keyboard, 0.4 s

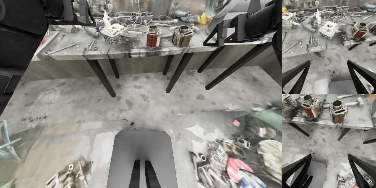R 304 166 335, -16 77 62, 97 1 23, 99. L -227 123 382, 9 65 75, 99 -1 -11, 99. Base. Camera 333, 0 87 50, 100 -1 0

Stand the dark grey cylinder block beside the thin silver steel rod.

B 20 2 0.0
